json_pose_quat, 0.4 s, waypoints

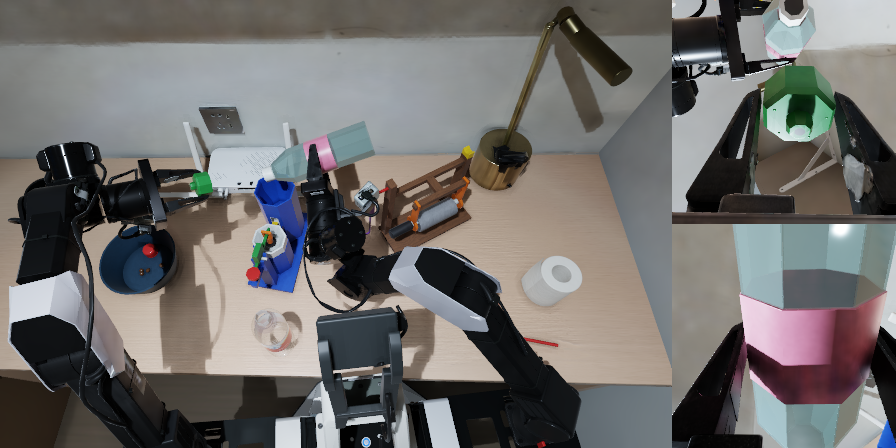R 445 24 271, 97 -3 23, 23 -18 -96, 60. L 392 227 306, 33 -89 -33, 92 22 33, 36. Camera 1 15 851, 47 -1 -88, -12 -99 -5
{"right": {"position": [0.445, 0.024, 0.271], "rotation": [0.497, -0.466, 0.406, -0.609], "gripper": 0.060}, "left": {"position": [0.392, 0.227, 0.306], "rotation": [0.527, 0.575, 0.577, -0.242], "gripper": 0.036}}

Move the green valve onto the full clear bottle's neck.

{"right": {"position": [0.448, -0.066, 0.289], "rotation": [0.226, -0.568, 0.269, -0.745], "gripper": 0.044}, "left": {"gripper": 0.016}}
